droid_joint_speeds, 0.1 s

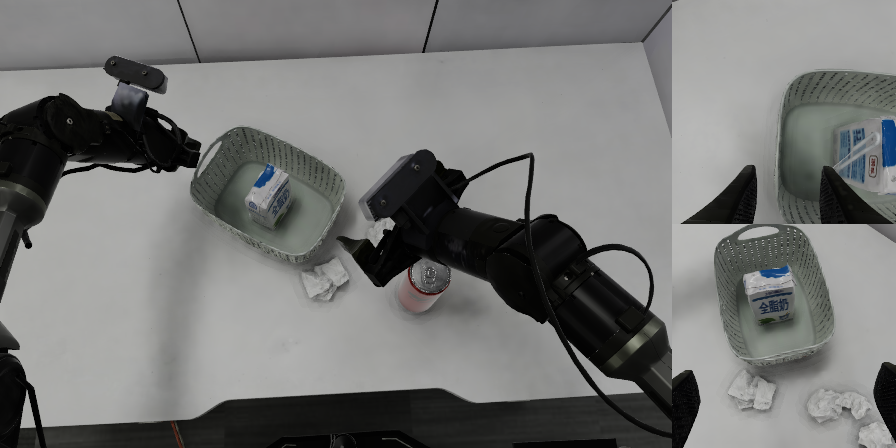R joints 37 83 -66 11 35 -18, 312 -46 262, 47 53 -71, 74 -67 0, 91. L joints -3 106 -86 -25 52 35, 448 200 177, 34 -35 -87, -47 -87 17, 32. Camera 99 6 858, 32 -1 -95, -4 -100 0

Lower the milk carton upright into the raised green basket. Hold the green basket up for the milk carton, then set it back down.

done
